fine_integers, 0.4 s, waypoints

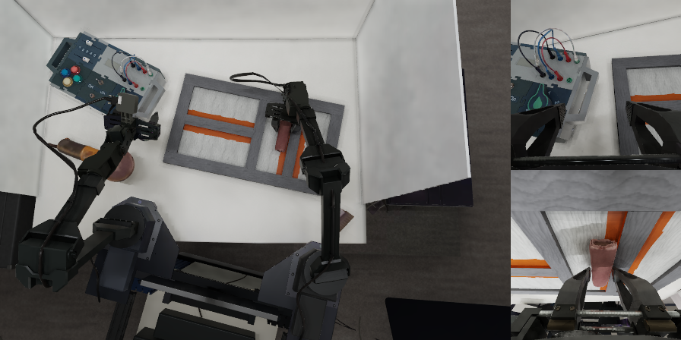R 420 -100 34, -35 1 -94, 0 -100 -1, 38. L 335 323 198, 71 5 -70, -1 -100 -8, 67. Camera 85 -73 1202, 15 3 -99, 22 -98 0
41953,-10020,3429,-30814,-80,5619,3846,33455,32333,19840,-28362,532,-11800,6740

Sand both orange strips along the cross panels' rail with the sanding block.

45935,-10422,3593,-30849,-73,5424,0,33465,32335,19854,-28356,513,-11816,6740
